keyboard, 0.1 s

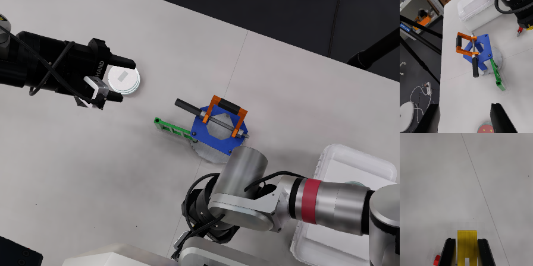R 8 1010 -34, -24 93 -28, -77 0 64, 23. L -146 845 233, 83 55 -6, -39 50 -78, 58. Camera 1067, 0 99 16, 100 0 0

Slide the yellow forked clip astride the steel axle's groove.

R> a1 s2 x23
